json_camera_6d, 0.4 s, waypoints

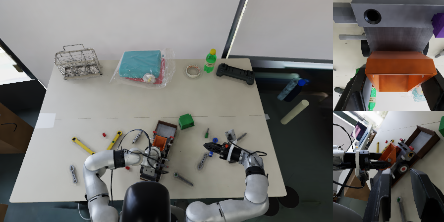R 168 141 876, -88 -24 42, 44 -8 89, 23. L -42 177 949, 15 0 99, -96 -26 14, 52. Camera 995, 1 -48 -88
{"right": {"position": [0.168, 0.141, 0.876], "rotation": [0.180, -0.969, -0.171, 0.444, -0.075, 0.893], "gripper": 0.023}, "left": {"position": [-0.042, 0.177, 0.949], "rotation": [-0.255, 0.966, 0.037, -0.956, -0.257, 0.141], "gripper": 0.052}}

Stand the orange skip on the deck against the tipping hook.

{"right": {"position": [0.168, 0.141, 0.876], "rotation": [0.179, -0.969, -0.170, 0.444, -0.074, 0.893], "gripper": 0.022}, "left": {"position": [-0.042, 0.177, 0.948], "rotation": [-0.267, 0.963, 0.038, -0.952, -0.269, 0.143], "gripper": 0.066}}
